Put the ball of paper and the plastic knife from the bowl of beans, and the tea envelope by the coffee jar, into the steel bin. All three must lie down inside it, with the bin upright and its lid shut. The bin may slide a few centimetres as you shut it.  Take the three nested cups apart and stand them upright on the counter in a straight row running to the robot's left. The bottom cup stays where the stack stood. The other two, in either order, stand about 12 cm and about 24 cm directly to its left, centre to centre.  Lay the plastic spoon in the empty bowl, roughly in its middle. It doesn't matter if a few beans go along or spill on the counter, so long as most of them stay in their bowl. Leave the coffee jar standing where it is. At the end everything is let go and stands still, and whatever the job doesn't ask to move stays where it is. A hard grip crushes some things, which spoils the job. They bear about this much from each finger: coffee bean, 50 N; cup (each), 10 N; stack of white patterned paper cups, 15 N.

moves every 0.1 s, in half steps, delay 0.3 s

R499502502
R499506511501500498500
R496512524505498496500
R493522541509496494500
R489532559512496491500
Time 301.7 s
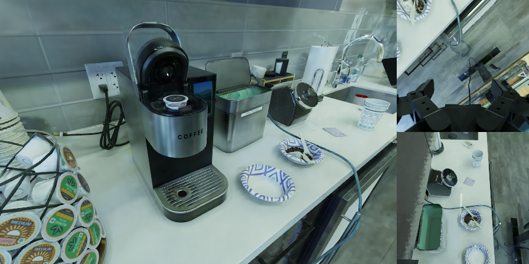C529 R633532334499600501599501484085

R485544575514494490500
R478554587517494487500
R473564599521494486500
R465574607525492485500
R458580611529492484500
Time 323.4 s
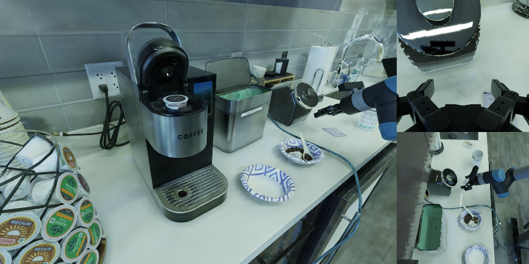C529 R639588445482565574597500524085

R548538487500508500500
R523524494
R512516497
R506512498
R502512499
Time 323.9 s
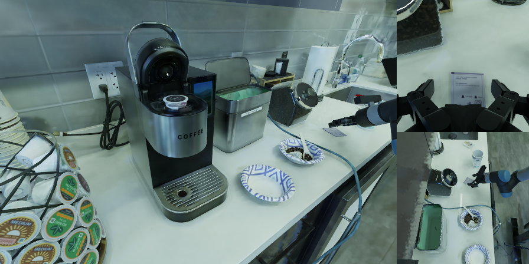C529 R656598442487563576599500517085

R502510499
R500508500
R500504500
hold
hold
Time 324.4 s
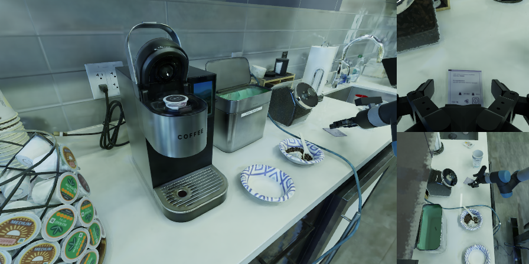C529 R657599441488564576599500516085

hold
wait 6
R499500511500498500460
R499502521500498500460
R498506530500498500460
R499510535
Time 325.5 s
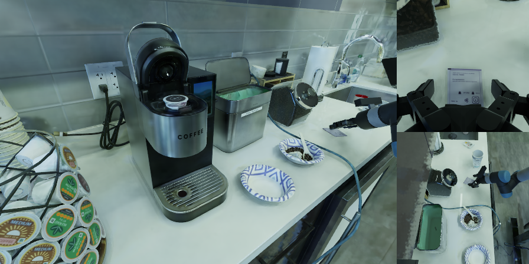C529 R657600441488564576599500516085

R499518534500500500466
R498524530500500500481
R499532519500500500495
R499536513
R500530506
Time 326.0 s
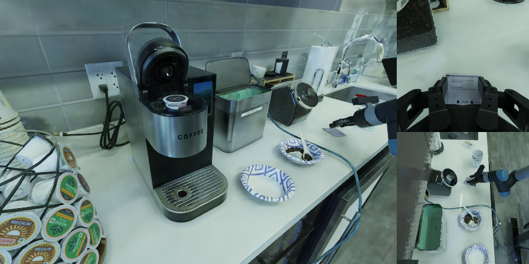C529 R657600446488564576599500516046

R499524502
R498516501
R500510500
R499508498
R499506498
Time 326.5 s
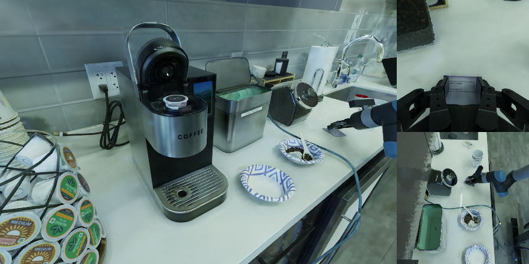C529 R657603448488564576599500516041

R505506488498496501500
R511506478498490501500
R516506469498486501500
R521506461498482501500
R524506458498482501500
R525506456498482501500
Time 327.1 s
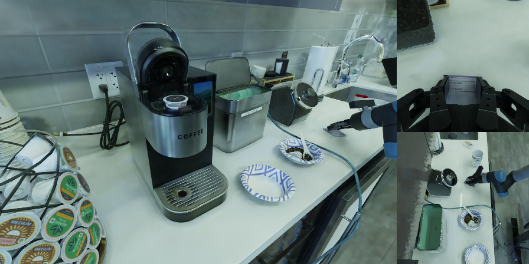C529 R657604447486563576598500518041

R527506453498482501500
R527506453498480499500
R527506453498480499500
R526506451498480499500
R526506451498480501500
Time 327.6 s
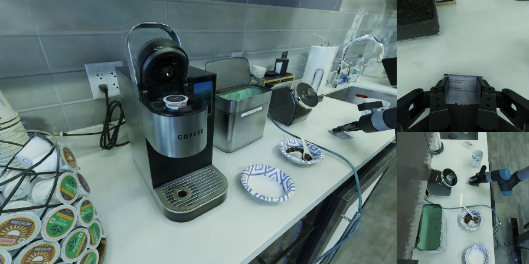C529 R660604442479563575596500527041

R526506451498482501500
R526506451498482501500
R527506453498482501500
R527506453498480501500
R527506453496480501500
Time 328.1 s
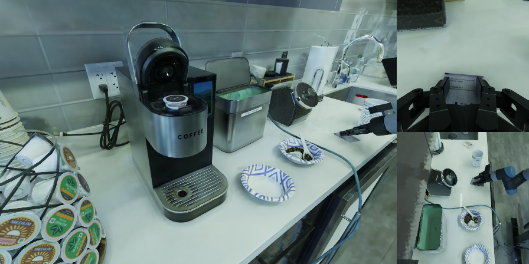C529 R664604436472563572593499537041

R526506451496480501500
R526506451496482501500
R521506461498486501500
R521506463498488501500
R520506466498488501500
